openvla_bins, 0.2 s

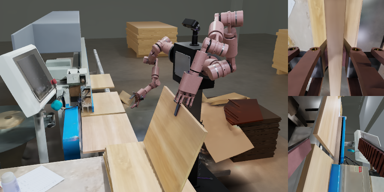R -107 61 2230, -53 45 -72, -10 -87 -48, 80. L 158 78 1252, -32 91 26, 92 23 32, 15. Camera 923, 0 -94 -34

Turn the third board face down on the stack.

128 128 128 128 128 128 254 129 119 131 131 134 115 0
